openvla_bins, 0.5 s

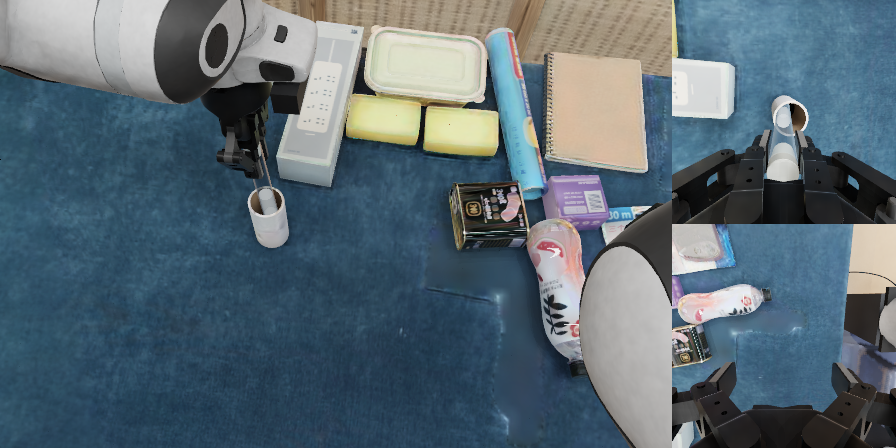R 236 89 481, 0 46 89, -13 88 -45, 85. L -96 -79 698, 6 53 85, -15 84 -52, 21. Camera 772, 0 -42 -91

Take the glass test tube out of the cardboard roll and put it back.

128 128 128 128 128 128 255 132 130 118 137 118 133 0
